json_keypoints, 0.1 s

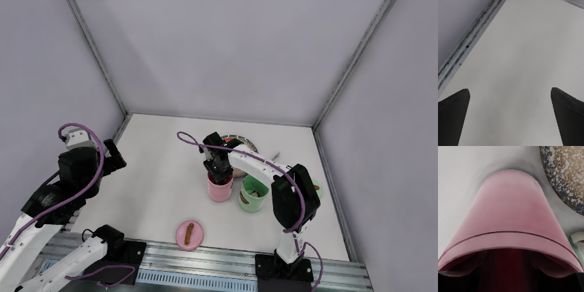R 286 -49 105, 22 20 -96, 67 -74 0, 26. L 226 337 297, 85 41 -32, 45 -89 7, 89. Camera -113 -68 834, 62 4 -78, 9 -100 2
{"right": {"points": [260.2, -72.9, 219.8, 270.8, -31.8, 105.2, 301.9, -66.1, 105.1]}, "left": {"points": [123.0, 288.3, 335.8, 250.2, 288.5, 301.2, 200.8, 385.8, 293.0]}}

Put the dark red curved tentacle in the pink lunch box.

{"right": {"points": [263.6, -69.7, 252.1, 273.5, -28.7, 137.4, 304.6, -63.0, 137.2]}, "left": {"points": [123.0, 288.3, 336.0, 250.3, 288.7, 301.5, 200.7, 385.9, 293.3]}}
